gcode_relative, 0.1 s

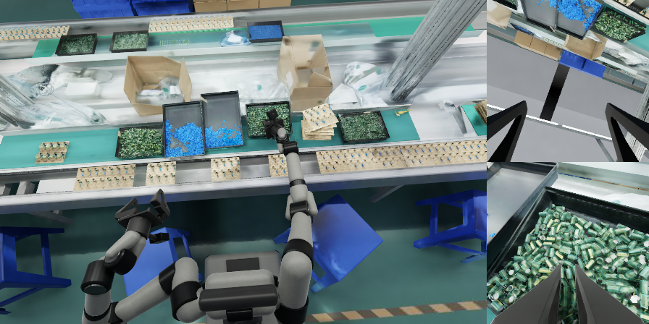R 740 -163 52, 79 46 -41, 50 -87 0, 16. L 279 256 376, 92 1 -39, -14 94 -32, 89. Camera 38 -25 1090, 43 -2 -90, -7 -100 -2

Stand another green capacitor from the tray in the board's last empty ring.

T1 G91 G1 X-0.3 Y0.3 Z-2.6 A0.0 B0.0 C0.0 S15.6
T2 G91 G1 X0.0 Y0.0 Z0.0 A0.0 B0.0 C0.0 S89.3
